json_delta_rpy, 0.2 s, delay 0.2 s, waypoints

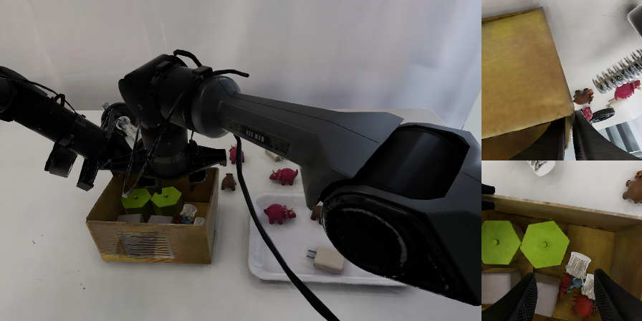R 392 97 110, 37 9 -92, 16 -99 -3, 46. L 458 184 95, 17 -66 -73, 96 -5 27, 6. Camera -8 -16 457, 80 1 -60, 0 -100 -1

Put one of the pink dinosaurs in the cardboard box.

{"right": {"position": {"x": -0.7, "y": 0.8, "z": 14.8}, "rotation": {"roll": 1.0, "pitch": -1.1, "yaw": 0.1}}, "left": {"position": {"x": 0.1, "y": -0.6, "z": 0.8}, "rotation": {"roll": 0.1, "pitch": -0.5, "yaw": 0.0}, "grip": 0.01}}
